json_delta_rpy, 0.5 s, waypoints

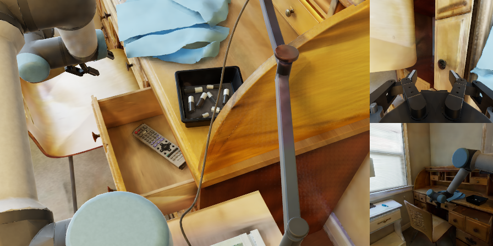R 740 -101 -53, -1 -68 -73, -1 -73 68, 64. Camera -212 1 854, 57 -22 -79, -36 -93 0

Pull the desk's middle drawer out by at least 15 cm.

{"arm": {"position": {"x": -1.5, "y": -32.5, "z": -20.9}, "rotation": {"roll": 0.2, "pitch": 0.1, "yaw": 0.1}}}
